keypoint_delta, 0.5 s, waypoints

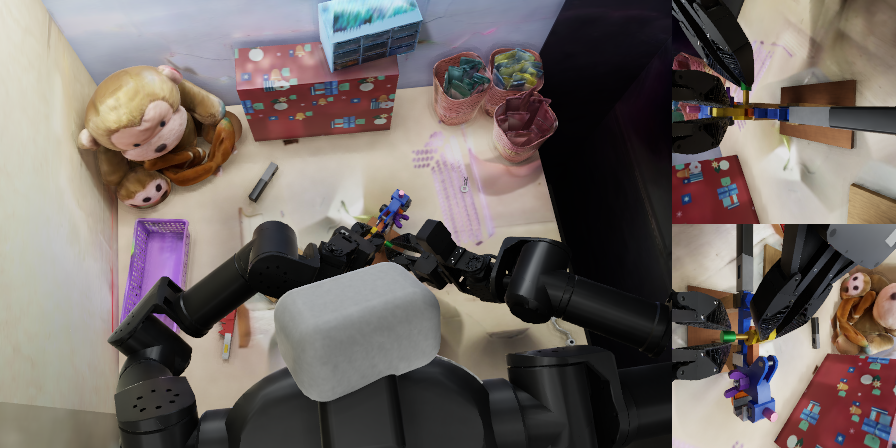R 97 1113 371, -57 67 47, 61 -4 79, 13. L 57 1084 393, 36 76 54, -82 -1 57, 10. Camera 1266, -2 93 35, 100 2 0

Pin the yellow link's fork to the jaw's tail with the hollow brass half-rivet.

R497501504509499511493500489 L500500501507500494491500505
